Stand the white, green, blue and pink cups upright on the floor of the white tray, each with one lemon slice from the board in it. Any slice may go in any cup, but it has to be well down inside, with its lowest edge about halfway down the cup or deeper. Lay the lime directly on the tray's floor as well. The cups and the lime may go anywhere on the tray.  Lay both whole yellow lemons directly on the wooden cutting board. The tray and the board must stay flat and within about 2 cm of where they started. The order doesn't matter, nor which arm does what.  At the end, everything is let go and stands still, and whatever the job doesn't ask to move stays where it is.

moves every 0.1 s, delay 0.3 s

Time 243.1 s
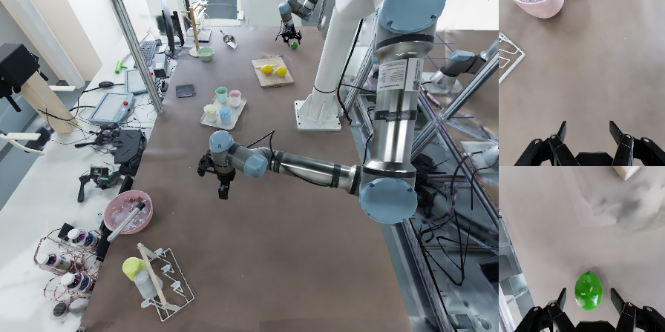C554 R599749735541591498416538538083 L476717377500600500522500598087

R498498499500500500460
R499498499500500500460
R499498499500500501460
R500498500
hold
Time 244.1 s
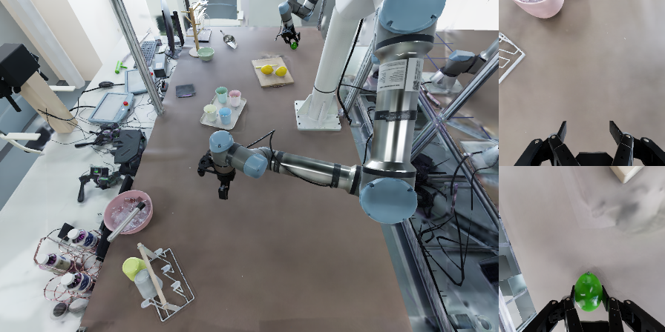C554 R598749735540592498416538538052 L476717377500600500522500598087

hold
R500499500
R499498500
R499490500
R500481500
R493469491
R487460481500500501490
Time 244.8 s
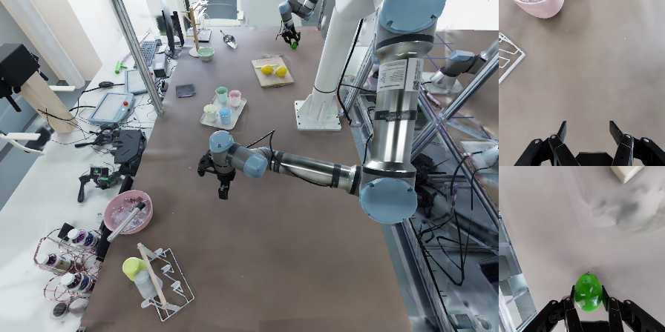C554 R599749735540592498416538538052 L476717377500600500522500598087

R475453465500500502490
R466450451500500503490
R458448441500500504490
R466460452500500503490
R464459449500500504490
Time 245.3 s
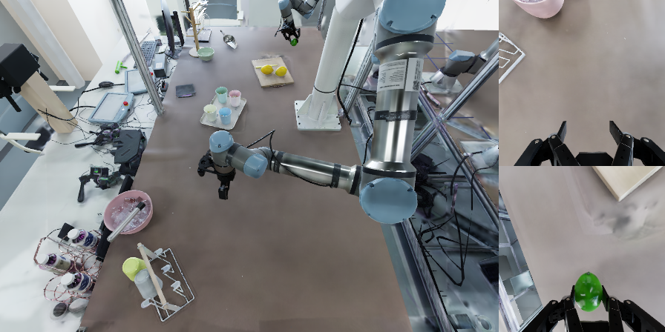C554 R596740731539592499415537538052 L476717377500600500522500598087

R462458447500500504490
R458454441500500504490
R454451436500499504490
R463461449499499503490
R462460447499499504490
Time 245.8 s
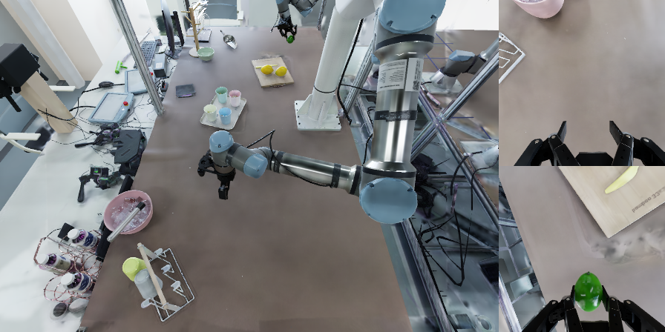C554 R584726715536593499414534538052 L476717377500600500522500598087

R461459445499499504490
R456455439500500504490
R465464451500500503490
R465464452500500503490
R465464453500500503490
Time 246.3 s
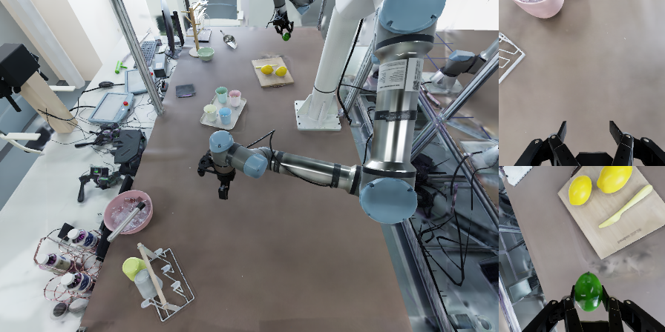C554 R573714699532595499413530538052 L476717377500600500522500598087

R467466455500499503490
R469468458500499503490
R475474466
R481480474
R487487483
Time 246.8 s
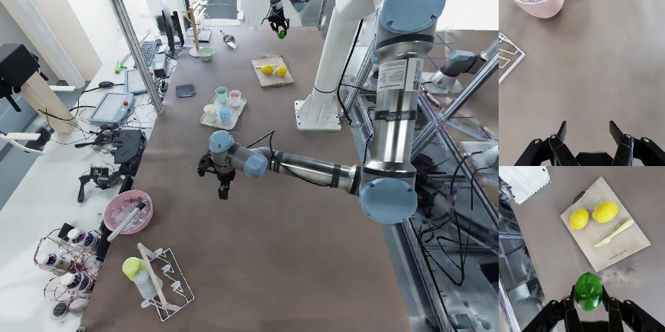C554 R562702684529596499412528538052 L476717377500600500522500598087

R492492489
R495496494
R497498496
R498499498
R498500498
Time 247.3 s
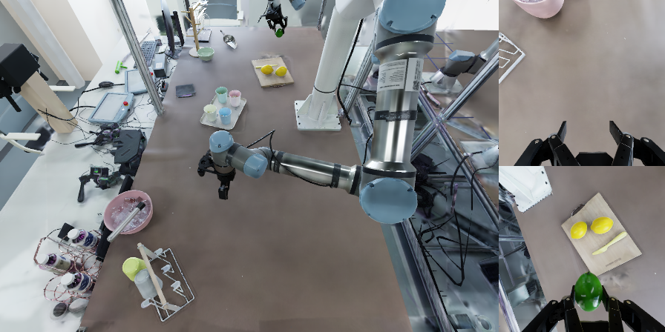C554 R557697677528596499411526537052 L476717377500600500522500598087

hold
hold
hold
hold
hold
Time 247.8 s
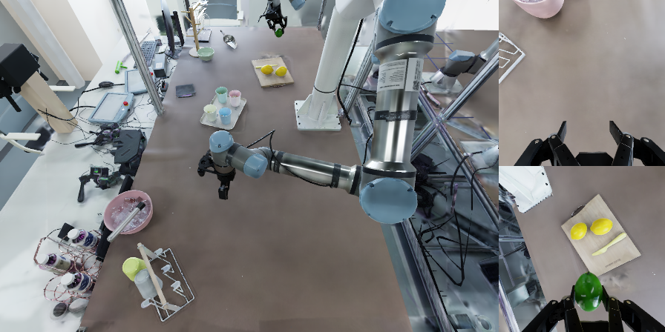C554 R556696676528596499411526537052 L476717377500600500522500598087

hold
R497502499
R488506492500500501490
R473511481501500502490
R455517467501500504490
R437521450501500505490
R423522431501499506490
R412521413501499506490
R430515427501499505490
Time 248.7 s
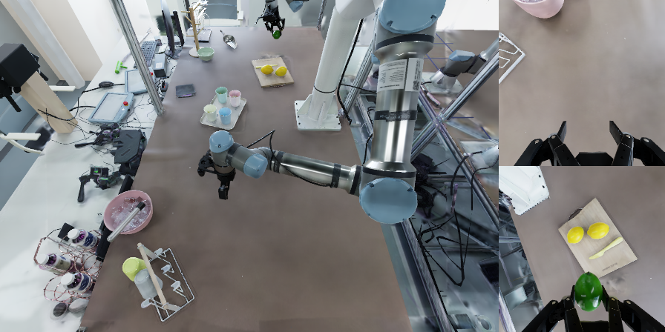C554 R550699672526597499410525537052 L476717377500600500522500598087

R428510414501500505490
R428503402500500505490
R426496386500500506490
R442495406500500505490
R446489401500500505490
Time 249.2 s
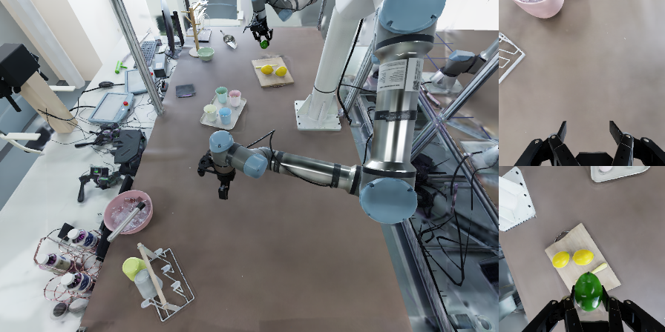C554 R528705650521598501409519537052 L476717377500600500522500598087

R452483401499500505490
R456479401499500505490
R463478408499500504490
R473481428499500503490
R483486451
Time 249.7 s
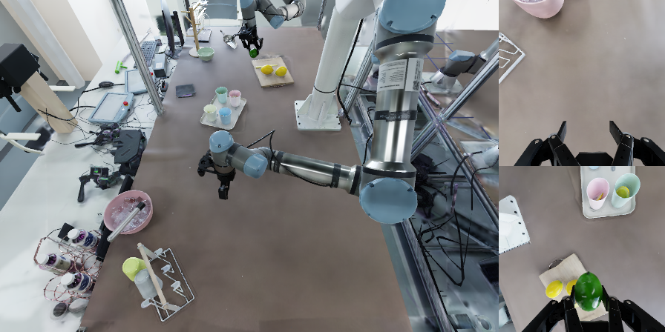C554 R509703620515599500408514537052 L476717377500600500522500598087

R491491471
R496495485
R498498493
R499499497
hold
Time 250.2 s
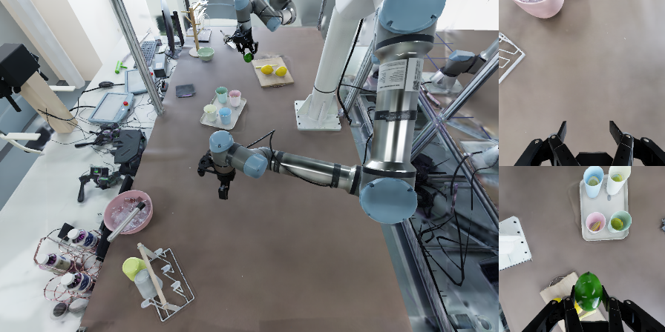C554 R501698600512599499408511537052 L476717377500600500522500598087

hold
hold
hold
hold
R497503498
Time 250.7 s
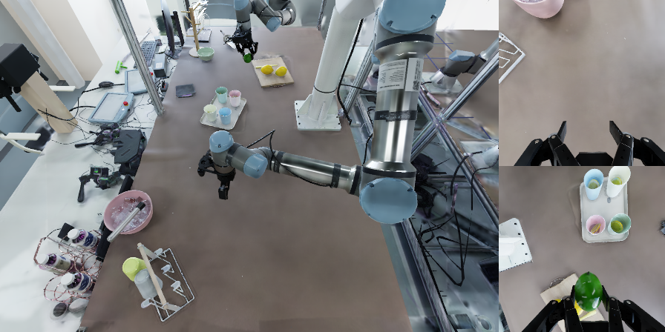C554 R501697599512599499408511537052 L476717377500600500522500598087

R487510488500500501490
R472521473501500502490
R455532453501500503490
R440542435501500504490
R430549419501500505490
R425553407500500506490
R442541425500500505490
R444540420500500505490
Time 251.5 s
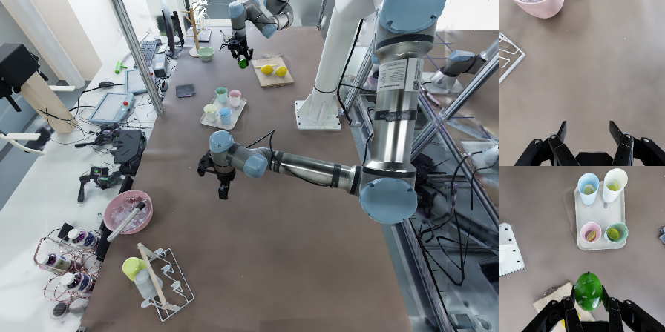C554 R491704589510599500407509537052 L476717377500600500522500598087

R448538418500500505490
R449537415500500505490
R453534416499500505490
R462528426499500505490
R472520443499500504490
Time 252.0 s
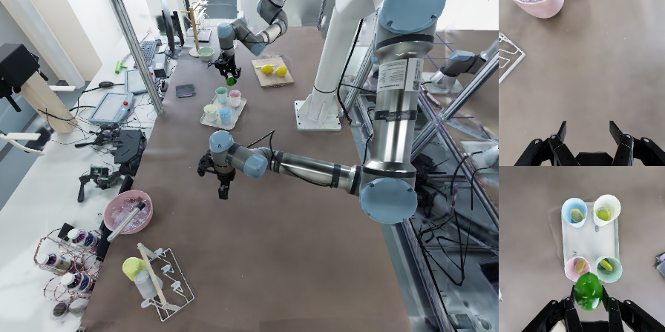C554 R473718565505600501407504537052 L476717377500600500522500598087

R483513462
R490507477
R495503487
R498501493
R499500496
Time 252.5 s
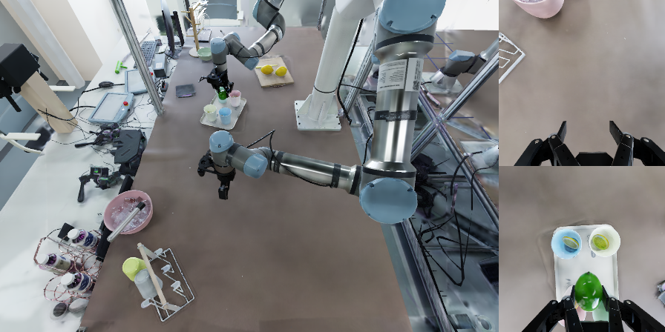C554 R462726546500600500407500537052 L476717377500600500522500598087

R500500497
R500499498
hold
hold
hold
